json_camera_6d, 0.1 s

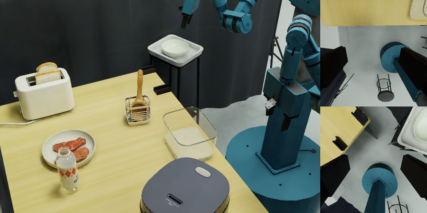R 124 -400 1981, -23 82 53, 33 -45 83, 72. L 373 41 1311, 0 77 64, -40 -58 71, 72. Base. Head 0 36. Camera 1170, 0 -78 -62
{"right": {"position": [0.124, -0.400, 1.981], "rotation": [-0.918, -0.361, 0.165, 0.327, -0.450, 0.831], "gripper": 0.072}, "left": {"position": [0.373, 0.041, 1.311], "rotation": [-0.918, 0.254, -0.306, -0.397, -0.584, 0.708], "gripper": 0.072}, "base": [0.000, 0.000, 0.000], "head": [0.000, 0.620]}

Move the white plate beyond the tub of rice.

{"right": {"position": [0.124, -0.400, 1.981], "rotation": [-0.918, -0.361, 0.165, 0.327, -0.450, 0.831], "gripper": 0.072}, "left": {"position": [0.373, 0.040, 1.311], "rotation": [-0.918, 0.254, -0.306, -0.397, -0.584, 0.708], "gripper": 0.072}, "base": [0.009, -0.003, 0.007], "head": [0.000, 0.620]}
